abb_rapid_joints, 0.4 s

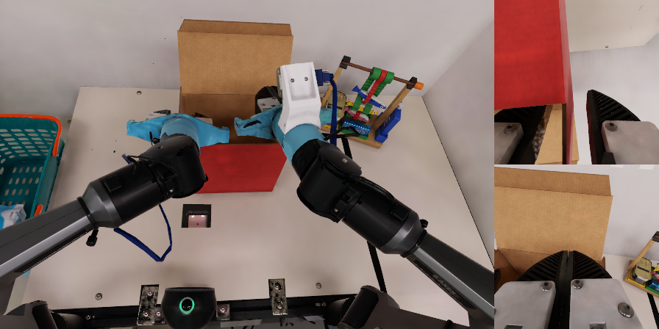R joints 44 72 -64 -57 40 65, 364 -106 304, 90 15 -40, 17 -98 3, 0. L joints -56 93 -80 51 62 112, 362 59 232, 78 8 -62, -1 99 12, 39. Camera 2 -1 711, 47 -12 -88, -5 -99 10
T_ROB_R: MoveAbsJ [44.0,72.1,-63.8,-57.3,40.0,64.6], vmax, fine, tool0;
T_ROB_R: g_MoveTo 0.0;
T_ROB_L: MoveAbsJ [-55.8,93.0,-79.8,50.9,62.2,111.5], vmax, fine, tool0;
T_ROB_L: g_MoveTo 38.7;

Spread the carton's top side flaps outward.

T_ROB_R: MoveAbsJ [46.5,69.6,-57.1,-61.5,40.1,73.0], vmax, fine, tool0;
T_ROB_L: MoveAbsJ [-56.7,87.7,-80.7,54.8,64.8,112.2], vmax, fine, tool0;
T_ROB_L: g_MoveTo 39.6;
